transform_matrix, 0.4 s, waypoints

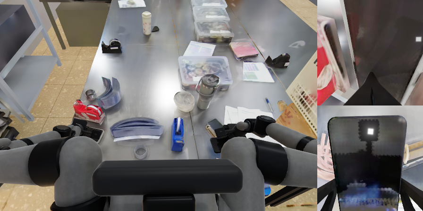R 365 -342 51, -2 17 -99, 99 13 0, 81. L 450 387 24, 52 6 -85, -84 23 -49, 0. Camera -82 19 851, 65 -2 -76, -1 -100 2
right matrix: -0.125 0.992 -0.022 0.365 0.978 0.127 0.167 -0.342 0.168 -0.001 -0.986 0.051; gripper: 0.081
left matrix: -0.168 -0.840 0.517 0.450 -0.971 0.230 0.059 0.387 -0.168 -0.492 -0.854 0.024; gripper: 0.000

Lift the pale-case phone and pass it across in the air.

right matrix: 0.004 1.000 0.002 0.375 0.985 -0.004 0.170 -0.362 0.170 0.001 -0.985 0.047; gripper: 0.040
left matrix: -0.164 -0.855 0.491 0.442 -0.974 0.218 0.055 0.387 -0.154 -0.470 -0.869 0.038
